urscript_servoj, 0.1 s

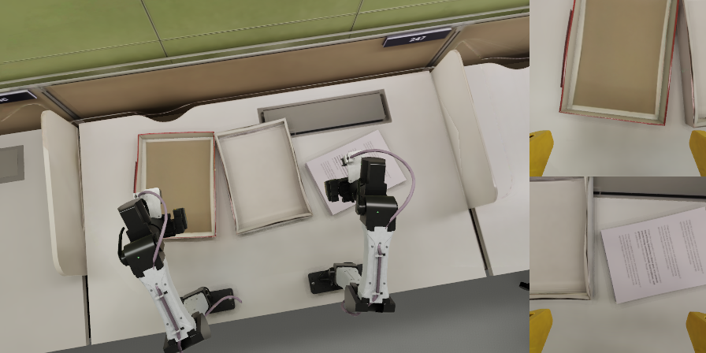R joints -12 77 98 -85 -7 -12, 275 -267 322, 46 3 -89, 3 -100 -1, 94. L joints 13 76 97 -84 7 13, 270 274 315, 45 -1 -89, -1 -100 1, 94. Camera 81 10 1431, 22 -4 -98, -18 -98 0
servoj([-0.2014, 1.3465, 1.7181, -1.4753, -0.1142, -0.2022]) # right
rq_move(0) # right
servoj([0.2348, 1.3343, 1.6864, -1.4734, 0.1250, 0.2195]) # left
rq_move(0) # left

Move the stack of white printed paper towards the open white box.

servoj([-0.1580, 1.3748, 1.6931, -1.4516, -0.0534, -0.0755]) # right
